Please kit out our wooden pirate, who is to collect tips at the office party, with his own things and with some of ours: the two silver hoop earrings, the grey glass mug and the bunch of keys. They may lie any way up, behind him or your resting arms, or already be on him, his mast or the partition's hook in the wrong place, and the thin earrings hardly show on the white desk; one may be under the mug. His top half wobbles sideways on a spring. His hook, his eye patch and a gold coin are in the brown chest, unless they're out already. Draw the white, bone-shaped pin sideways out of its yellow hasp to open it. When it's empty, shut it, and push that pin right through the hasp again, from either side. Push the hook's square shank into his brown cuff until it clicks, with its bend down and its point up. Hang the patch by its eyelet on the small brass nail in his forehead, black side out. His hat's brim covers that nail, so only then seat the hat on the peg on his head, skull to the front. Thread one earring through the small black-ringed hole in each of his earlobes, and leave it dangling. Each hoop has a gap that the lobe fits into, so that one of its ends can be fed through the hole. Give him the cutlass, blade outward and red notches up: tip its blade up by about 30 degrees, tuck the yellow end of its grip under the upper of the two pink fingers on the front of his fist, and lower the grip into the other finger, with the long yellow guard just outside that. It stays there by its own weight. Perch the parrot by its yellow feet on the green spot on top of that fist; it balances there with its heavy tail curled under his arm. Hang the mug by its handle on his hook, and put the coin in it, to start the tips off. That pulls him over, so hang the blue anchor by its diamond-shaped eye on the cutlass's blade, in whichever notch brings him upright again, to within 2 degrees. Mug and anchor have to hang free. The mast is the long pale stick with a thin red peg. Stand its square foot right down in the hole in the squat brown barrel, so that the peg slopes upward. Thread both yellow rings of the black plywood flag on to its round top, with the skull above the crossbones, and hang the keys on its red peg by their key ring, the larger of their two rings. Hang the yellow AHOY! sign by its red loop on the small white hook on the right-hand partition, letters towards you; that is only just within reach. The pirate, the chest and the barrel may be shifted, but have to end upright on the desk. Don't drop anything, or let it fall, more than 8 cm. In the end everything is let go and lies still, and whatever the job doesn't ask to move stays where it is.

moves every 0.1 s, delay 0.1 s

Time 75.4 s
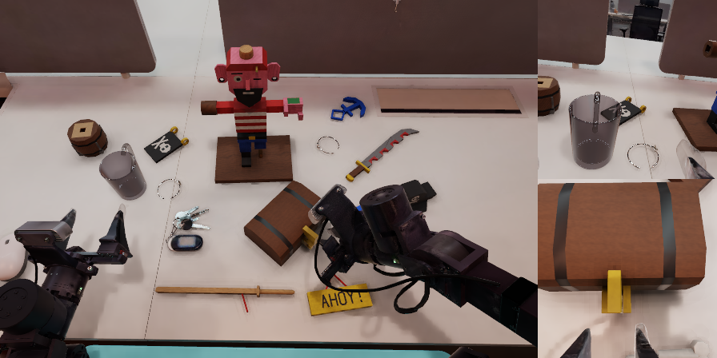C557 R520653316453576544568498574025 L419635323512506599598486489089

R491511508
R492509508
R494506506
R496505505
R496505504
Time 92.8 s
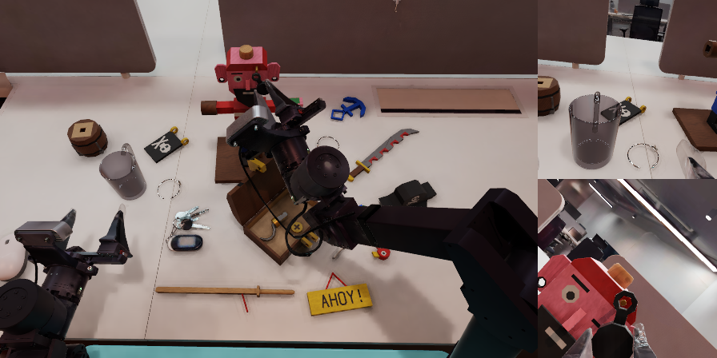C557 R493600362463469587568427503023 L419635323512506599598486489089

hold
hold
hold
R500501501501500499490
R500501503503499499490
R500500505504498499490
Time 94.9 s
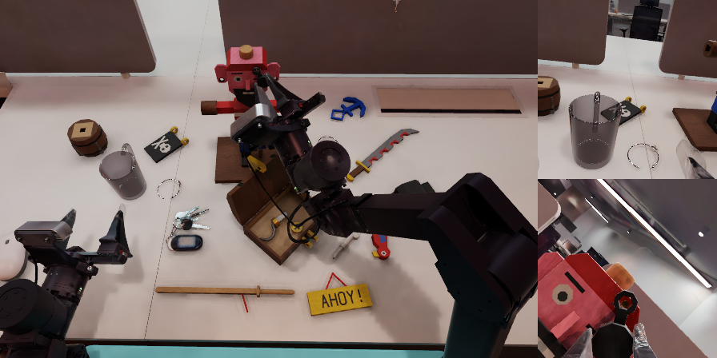C557 R493601368459462583567426499023 L419635323512506599598486489089

R500503505
R500503504
hold
hold
hold
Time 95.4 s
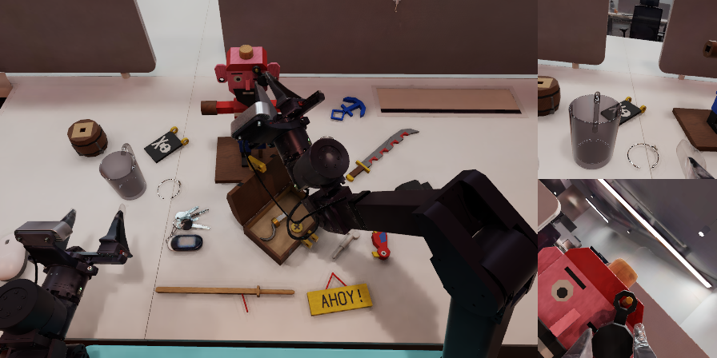C557 R493602369459462583567426499023 L419635323512506599598486489089

R500500500500500501514
R500500500500500500514
R500500500500500500512
hold
hold
hold
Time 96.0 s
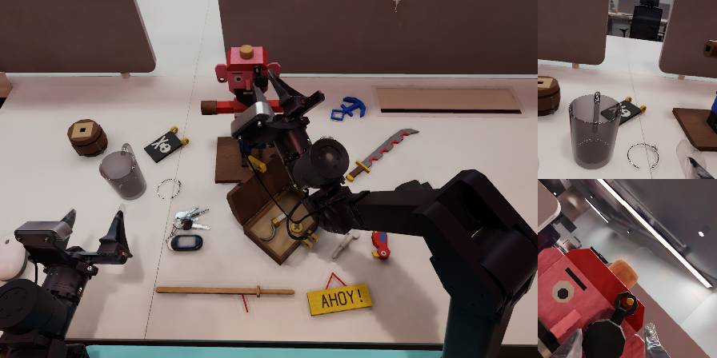C557 R492602369459462583567426499035 L419635323512506599598486489089

hold
R502497495
R504494491
R508489484
R509486480
R508488482
R507492486
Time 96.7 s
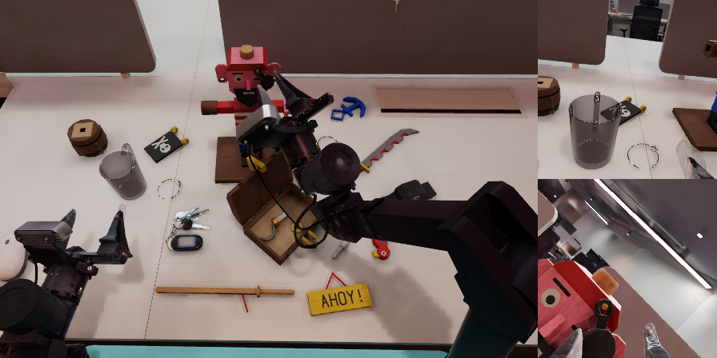C557 R495596362459461582568427499035 L419635323512506599598486489089

R505498493
R503500498
R501502500
R501503500
R502502500
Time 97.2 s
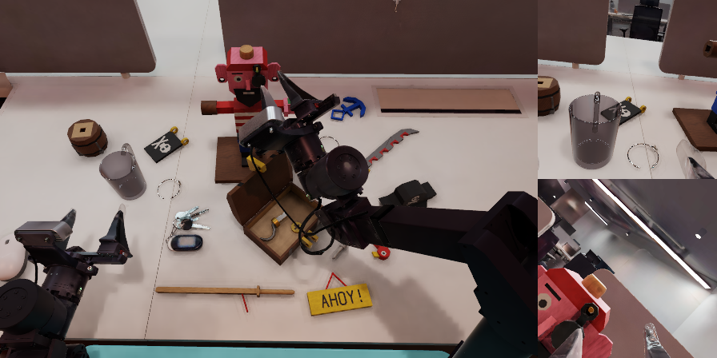C557 R496596361459461583568426499035 L419635323512506599598486489089

hold
hold
hold
hold
hold
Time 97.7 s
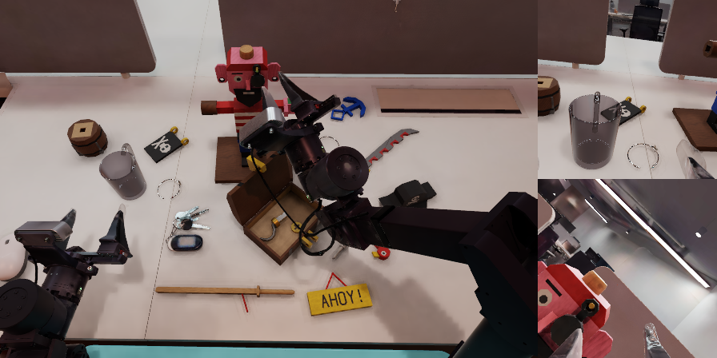C557 R497596361460462583567426499035 L419635323512506599598486489089

hold
hold
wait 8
R504504499496499500538 L503499499499501502460
R509508497493498501538 L505498499498502503460
R519513493489496502525 L510496497495505507467
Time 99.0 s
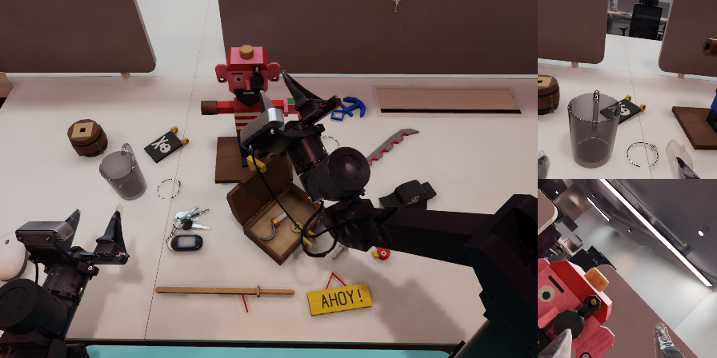C557 R498597360459464584567426501057 L419635323513507599598486488065

R526518490486495503507 L514494495493508511486
R519514492488495503500 L512496496494506509495
R515514493490496503500 L514497495492508511500
R517516493490496503500 L517495493491510513500
R521516492490496504500 L520493492491512515500
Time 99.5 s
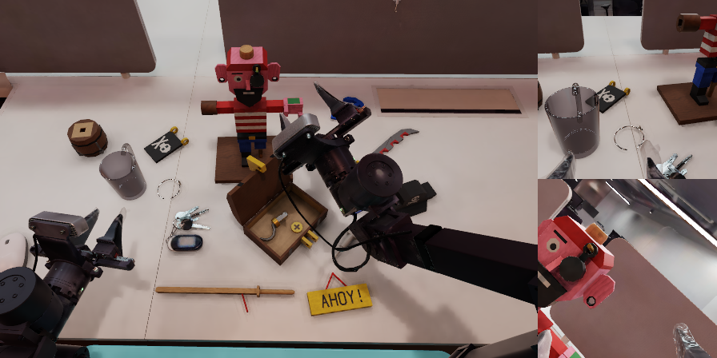C557 R510604356457479588569430517073 L427632320524521595597500475042

R521516491490496504500 L520496492490512516500
R523519489489496505500 L516497494492510514500
R526521489489496506500 L513497495494509512500
R526521490489497506500 L512498496494508511500
R523519490490497505500 L511497496495507510500
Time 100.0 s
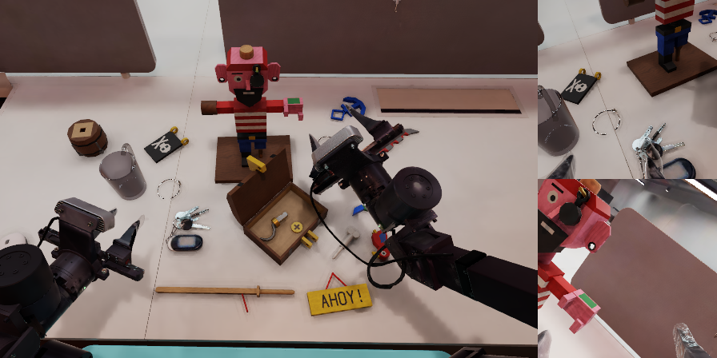C557 R523612351456490589574439529073 L436630318535539585589514457042

R521518491491497505500 L510497497496506509500
R519518493491498505500 L508498498497506508500
R517517494492498505500 L507498499497506508500
R520520493491499506500 L507498499497505507500
R524524492490499506500 L508497499498505506500
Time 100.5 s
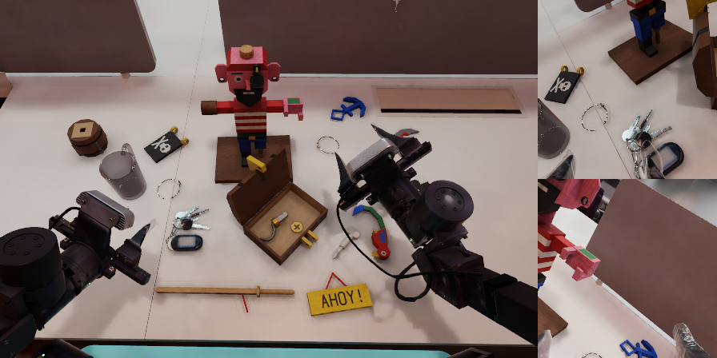C557 R534620347456498590578449537073 L441629317538548579582522447042

R522522493491500506500 L505498499498503506500
R522522494491500507500 L508497499498505507500
R524524494490500507500 L510497500497506508500
R525525494490501507500 L512497500497507509500
R515517496493500506500 L508498500498505507500
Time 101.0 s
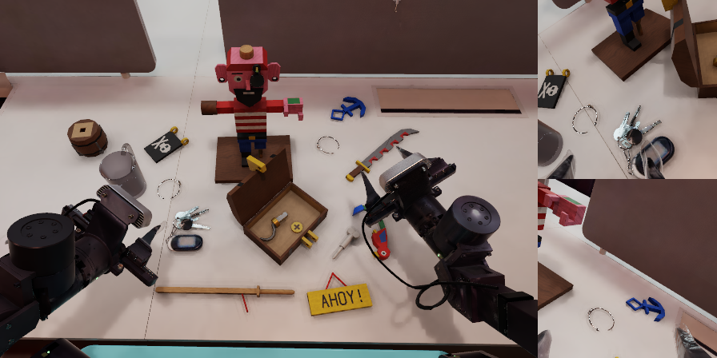C557 R546630344459507591583461540073 L446628317539555574575527440042

R516519496493500506500 L509499500498505508500
R521522496492501507500 L511499500497507509500
R525526495491502508500 L514498501497508510500
R515517497494501506500 L509498500498506508500
R515517497494501506500 L510499500498506508500
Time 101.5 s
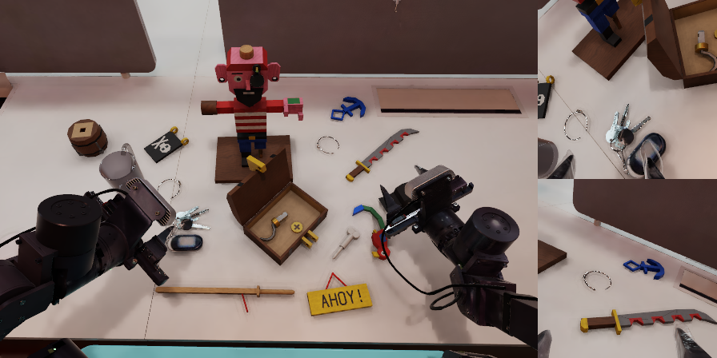C557 R558642342463516592588475540073 L453628317540564565563533430042

R520522496493502507500 L513500501498507509500
R524528495492503508500 L516500502498508510500
R515518497495501506500 L510500501498505508500
R514517497496501506500 L511500502498506508500
R517523496495501506500 L515502502498508510500
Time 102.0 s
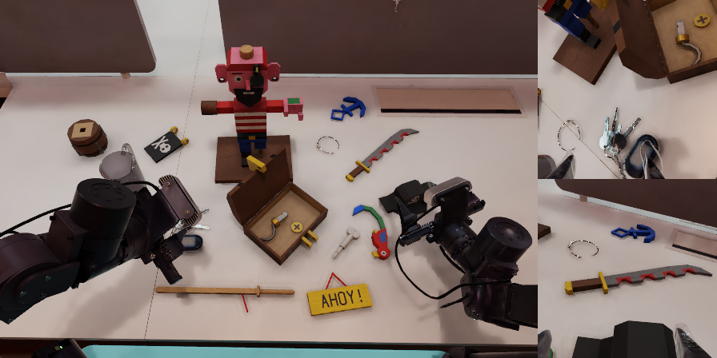C557 R568652341467522592592488536073 L459629318537572559551537422042

R519527496494502507500 L517502502498509511500
R514521496496501506500 L521504502497510513500
R510516497498500504500 L526506503496512515500
R504508499 L528509503496513516500
L527510503496514516500
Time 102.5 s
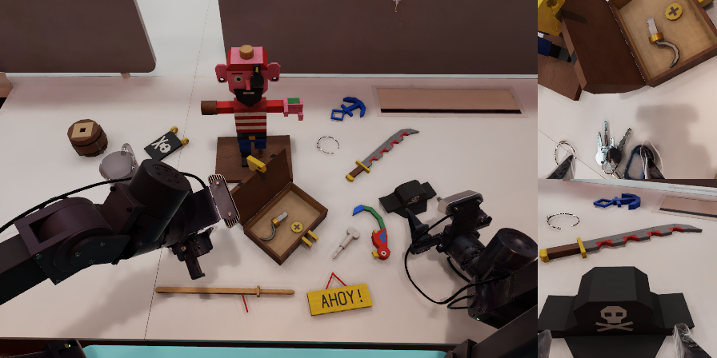C557 R575662339469527591595498532073 L472632320531582547528540412042

R498499500 L527512504495514516500
R498500499 L527513504495515516500
R498500499 L527515504495515516500
L526515503495516515500
L525517504494516515500
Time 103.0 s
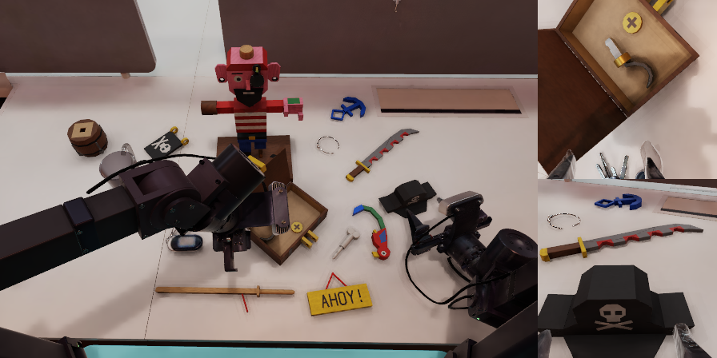C557 R575662339468526591594498534073 L487639322520592534497535406042

L524517504493516515500
L522518503493517513500
L521517502492517512500
L515513502493514510500
L510509500494511507500
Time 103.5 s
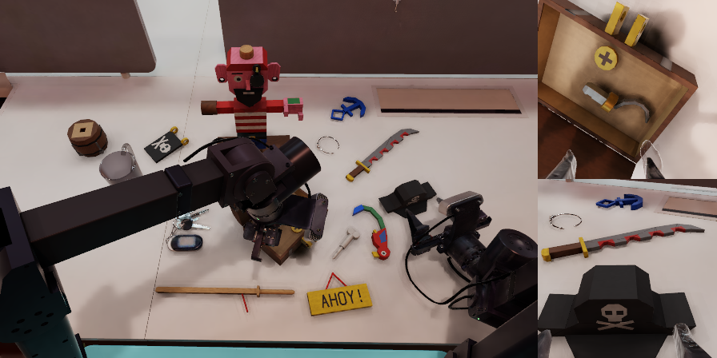C557 R575662339468526591594498534073 L499648326508597521469523408042

L506507499495510506500
L507506500495509505500
L507507501495510505500
L507507501494510505500
L508507502493512505500
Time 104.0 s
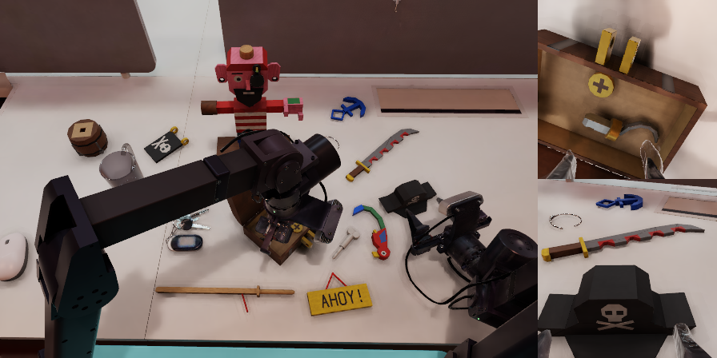C557 R575662339468526591594498534073 L505652327504599514455514412042

L508507502493513505500
L506506501493512505500
L502503499495509504500
L501502499495508503500
L502501500495509502500
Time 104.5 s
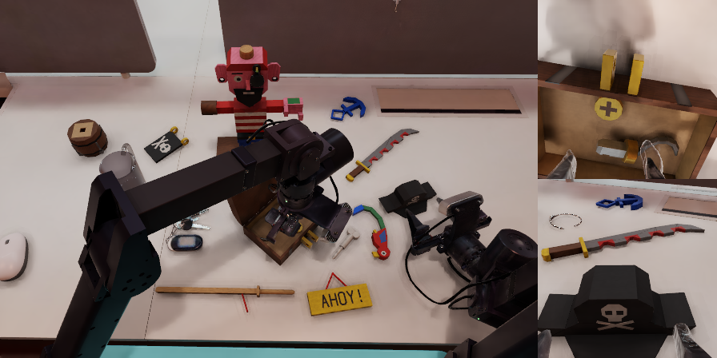C557 R575662339468526591594498534073 L509655329501600507442506419042

L502502500495509502500
L502501499495510502500
L502500499495509502500
L501500498495509502500
L498499497496506502500
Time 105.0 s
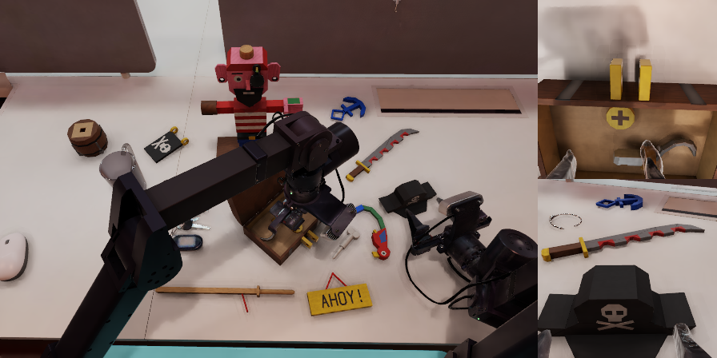C557 R575662339468526591594498534073 L512657331500600502431501428042

L497498496497503501500
L497498496
L497498497
L497498497
L497498497
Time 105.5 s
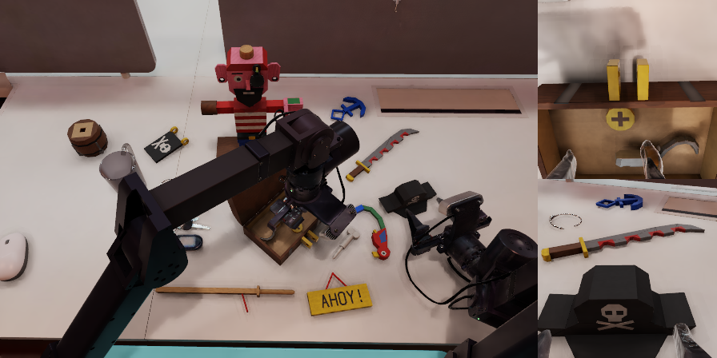C557 R575662339468526591594498534073 L512657331499600500429500429042

L498498497
L499498498
L499498499
hold
hold
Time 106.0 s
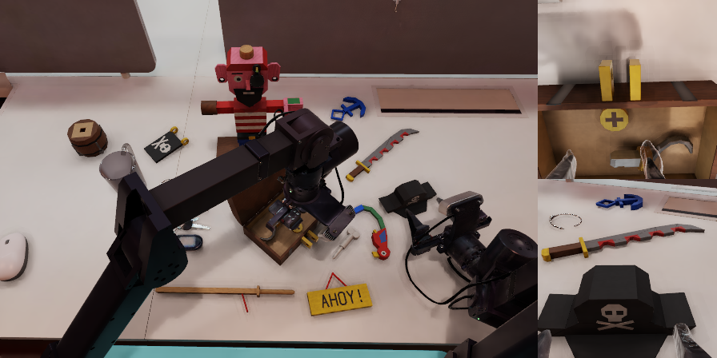C557 R575662339468526591594498534073 L511657330499600499429498430042

hold
hold
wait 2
L501509500
L502519500
L503525501
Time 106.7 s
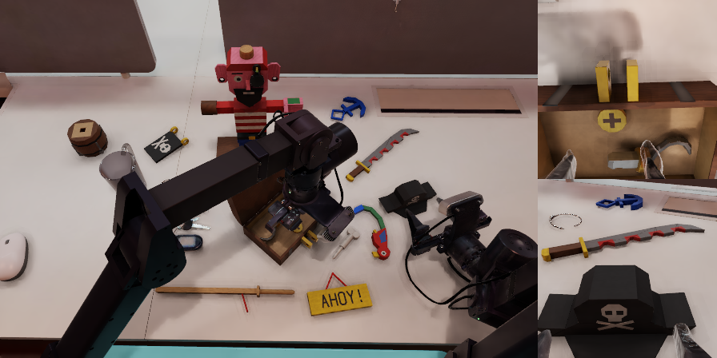C557 R575662339468526591594498534073 L511659330498600499429498430042

L504525501
L504518502
L504512502
L503508502
L502507501
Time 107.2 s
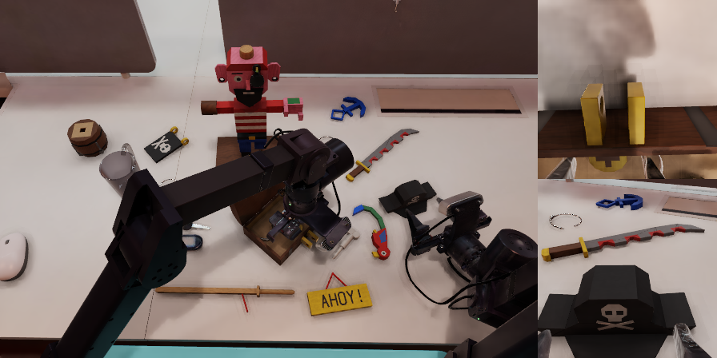C557 R575662339468526591594498534073 L511667330499600499429498430042

L501505501
L501503501
L501502501500500501460
L501502501500500500460
L500503500500500501473
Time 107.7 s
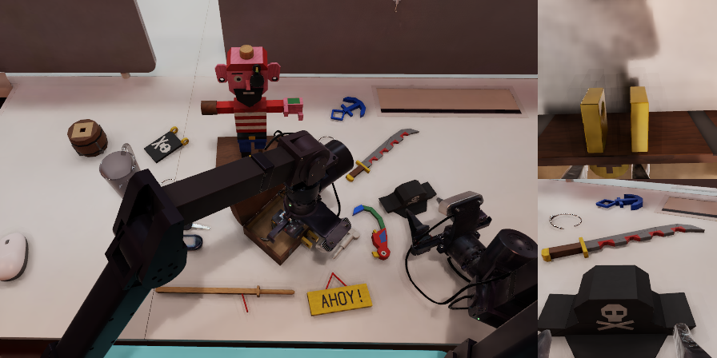C557 R575662339468526591594498534073 L512668330499600499429499430023

L500503500500500501478
L500503500500500501478
L500503500500500501478
L501498499
L502493498
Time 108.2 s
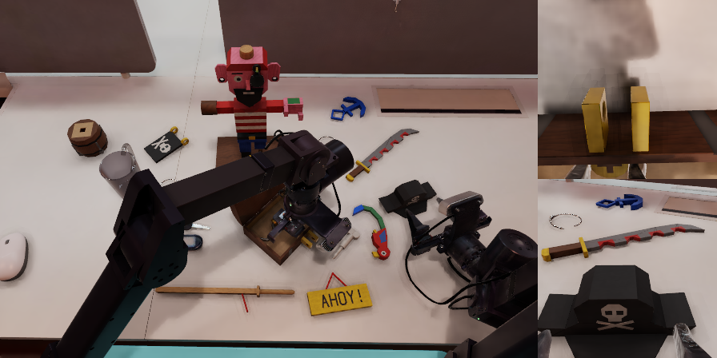C557 R575662339468526591594498534073 L512668330498600499429498430023

L504486496
L505480495
L507475492
L507471490
L506476490
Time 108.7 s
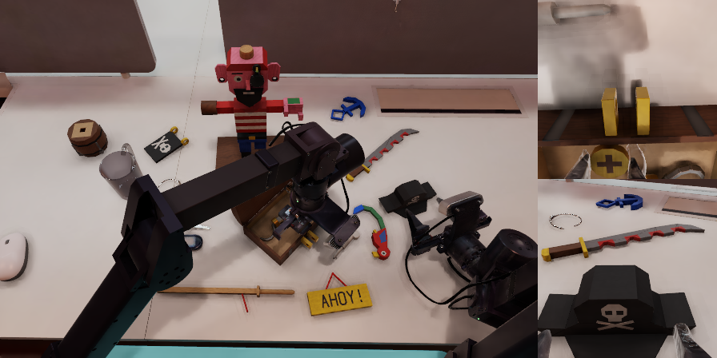C557 R575662339468526591594498534073 L515659328498600500428499430023

L504482491
L500492495
L498496497
L499497498
L500497499
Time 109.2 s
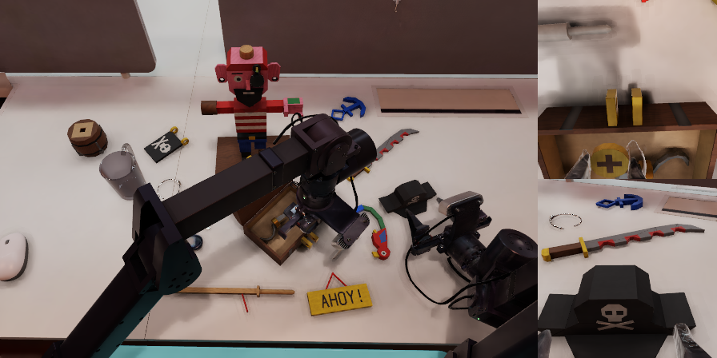C557 R575662339468526591594498534073 L516655326498600499428498430023

L500497499
L500498499
hold
hold
L501498500
L501498500
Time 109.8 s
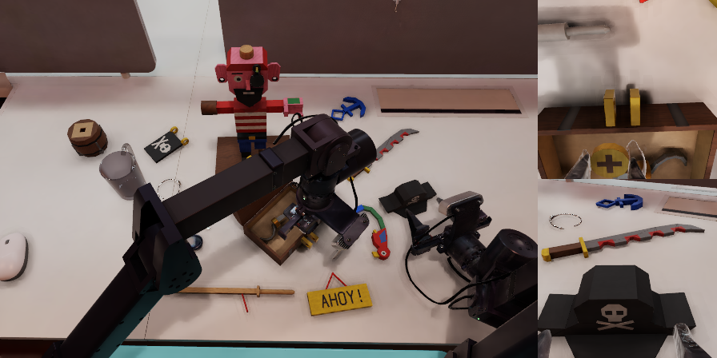C557 R575662339468526591594498534073 L516655326498600499429498430023

L500498500
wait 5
L495495498
L490491495501499499490
L487489495
L486489496502498499490
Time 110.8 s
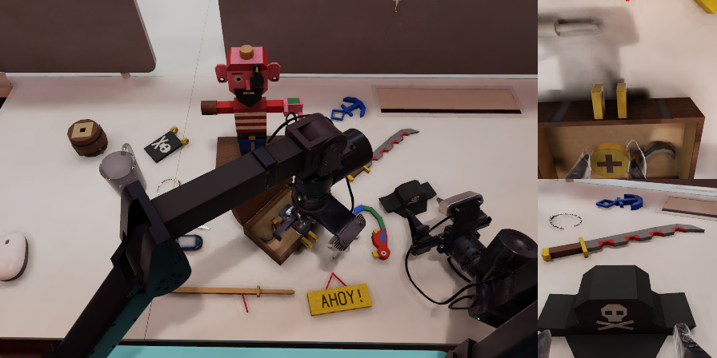C557 R575662339468526591594498534073 L513652324498600499429498430023

L478489496502497500490
L469487496502497500490
L473489499503497500490
L472492502502497500490
L468494502
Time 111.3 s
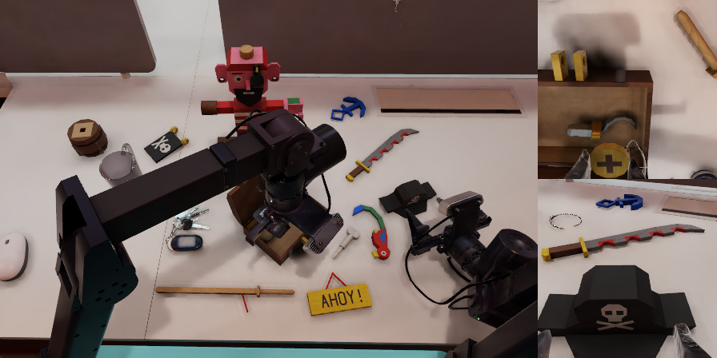C557 R575662339468526591594498534073 L501646321499600501432500427023

L464492501501498500490
L475494502
L476496503501499500490
L470498503501499501490
L462495505500498501490
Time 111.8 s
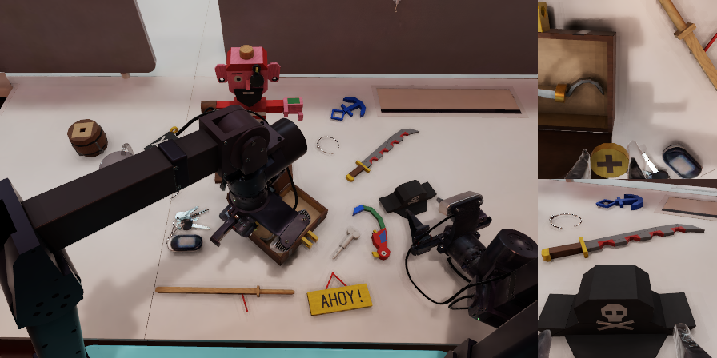C557 R575662339468526591594498534073 L488643320499600501435500424023

L474497505
L474498505500499501490
L469498505
L462495508500499501490
L466496508500499501490
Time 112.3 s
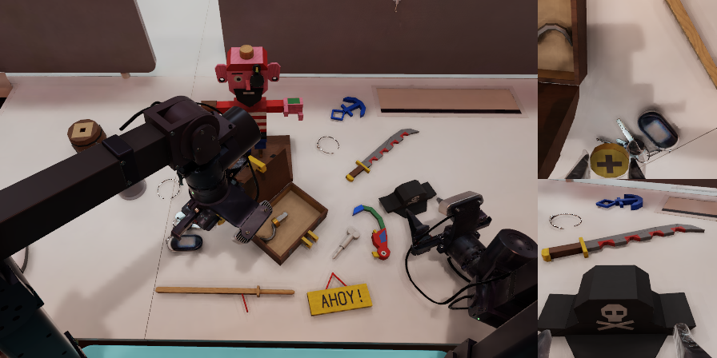C557 R575662339468526591594498534073 L470640323499600502438501421023

L470497507
L470497508499499501490
L469496509
L467496513499499501490
L467496515499499501490
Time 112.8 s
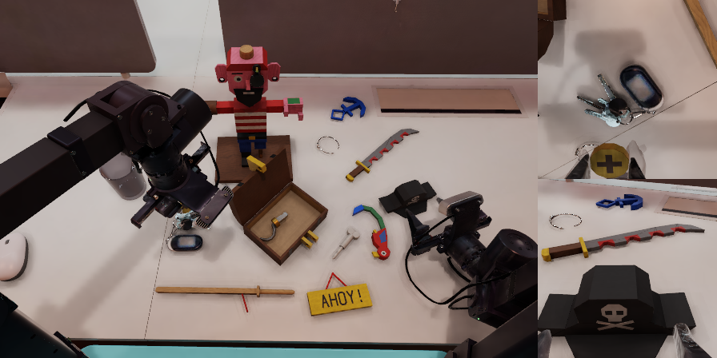C557 R575662339468526591594498534073 L457638327499600502441501419023

L466495516499499501490
L478496511
L479497513498501501490
L475498518498500501490
L468498523
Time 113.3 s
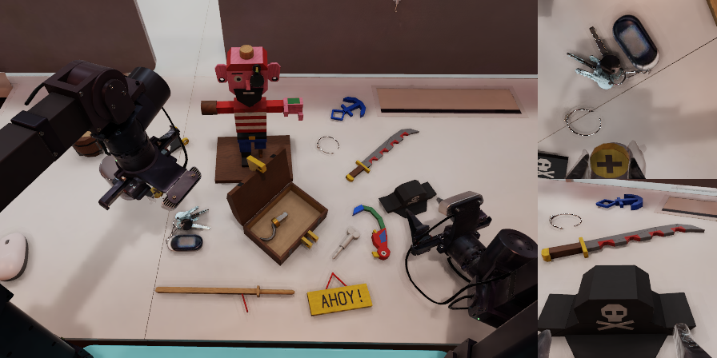C557 R575662339468526591594498534073 L444635334499600502444501417023

L478500515
L479502516498501501490
L476503520498500501490
L470503526
L479503517
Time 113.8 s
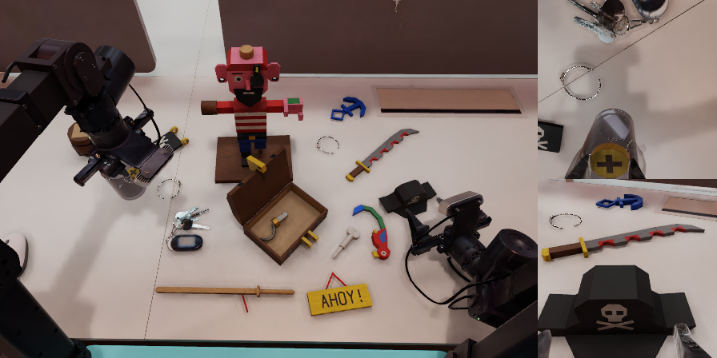C557 R575662339468526591594498534073 L431634346498600501446500416023

L482505514498501500490
L483505515
L482506516
L485506512498500500490
L489505509
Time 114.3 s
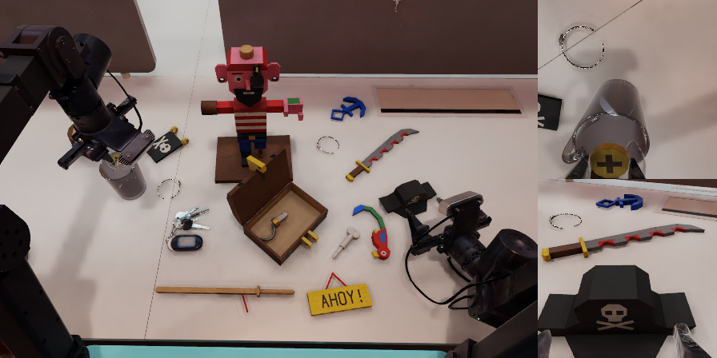C557 R575662339468526591594498534073 L423635353498600501446500416023

L492505507
L493504506
L493505505
L493505505
L493505505
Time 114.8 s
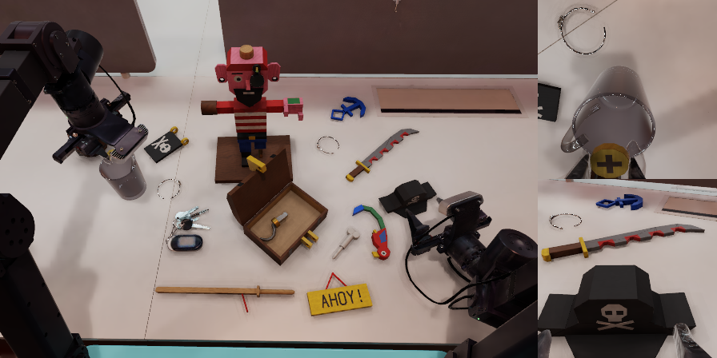C557 R575662339468526591594498534073 L420636355498600500447499415023

L493505505
L494504503
L497504502
L498503501
L499503500
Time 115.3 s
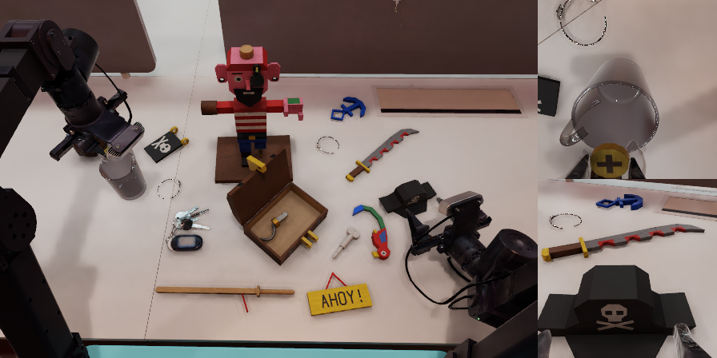C557 R575662339468526591594498534073 L418637357498600500447499415023

L499503500
L499503500
L499504500
L499503500
hold
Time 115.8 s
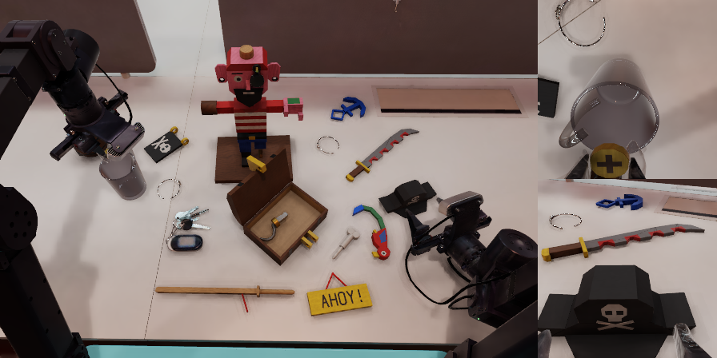C557 R575662339468526591594498534073 L418637357498600499446499416023

hold
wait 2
L500507500
L500515500
L500520501
L500520502501499500490
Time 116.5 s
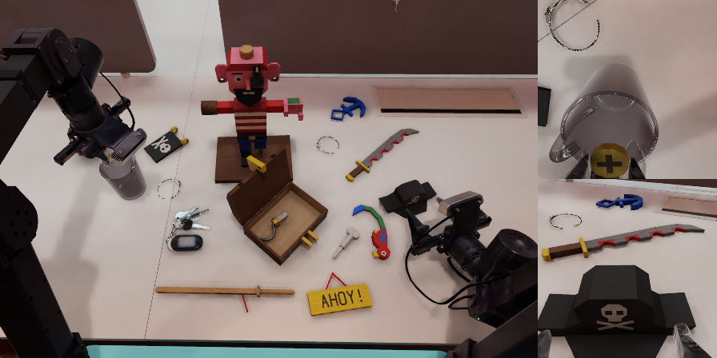C557 R575662339468526591594498534073 L418643356498600497446496416023

L500516503
L500514503
L500513502
L500514502
L500512502
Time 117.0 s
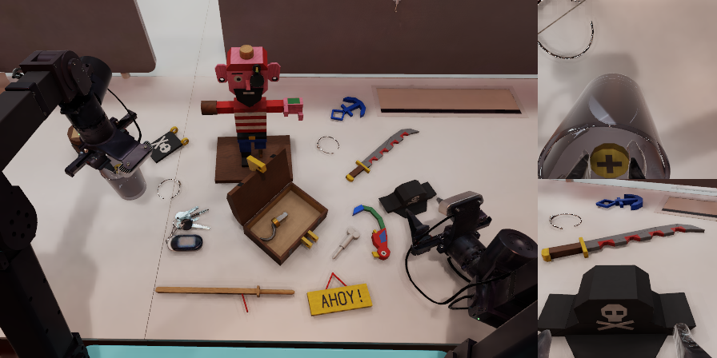C557 R575662339468526591594498534073 L418651357498600497446496416023

L500510502
L500505502502500500514
L500501502502500500505
L500499501
L500498501
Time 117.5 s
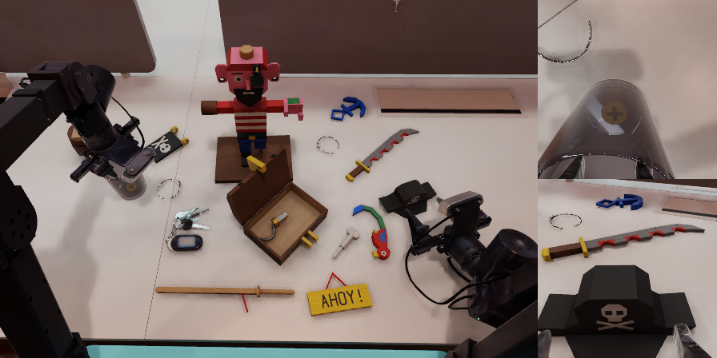C557 R575662339468526591594498534073 L418655357498600498446497416029

L500497501
L500497501
L500498501
L500493501
L500488500
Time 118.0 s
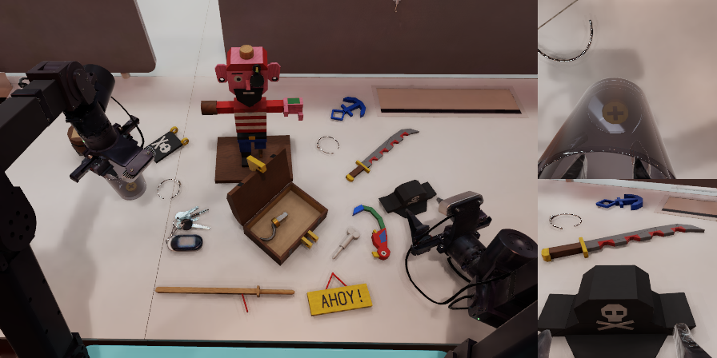C557 R575662339468526591594498534073 L418654357498600499446498416028

L500479499
L500474498
L500471497
L500472496
L500479496
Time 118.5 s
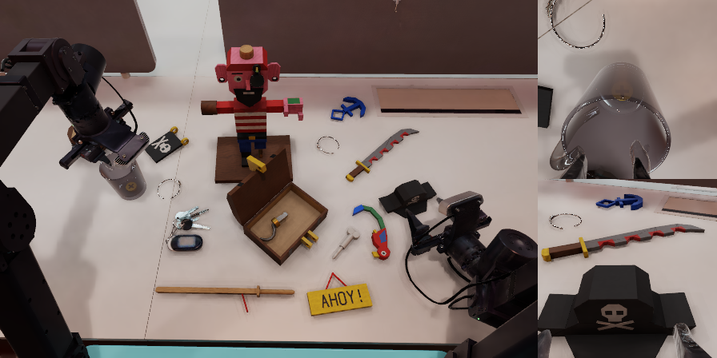C557 R575662339468526591594498534073 L418641358498600501446500416028

L500486496
L501495497
hold
L500503499
L500503500
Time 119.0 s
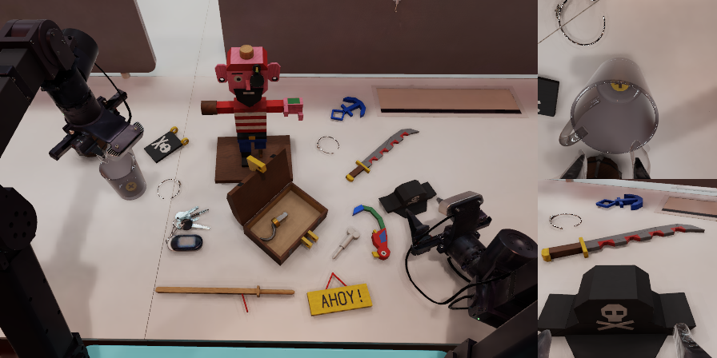C557 R575662339468526591594498534073 L418637357498600500446499416028

L501503500
hold
hold
hold
R497502506
R495503512
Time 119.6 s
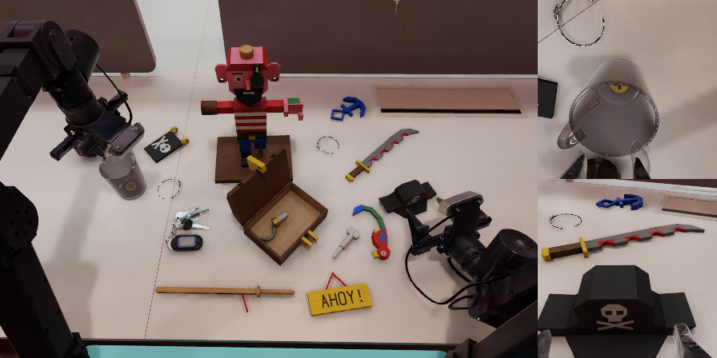C557 R575662339467526591594498534073 L418638357498600499446498416028

R494504519
R494505523501501501500
R495504520
R496502516
R498500512
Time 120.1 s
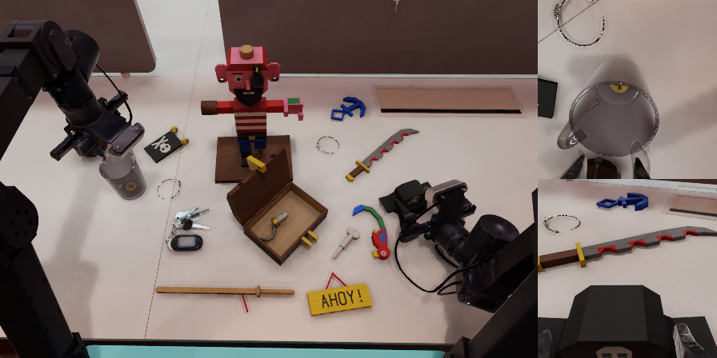C557 R571665347466526590594499535073 L418638357498600499446498416028

R499501509
R500500505
hold
R501499501500501500460
R501499501500501500460
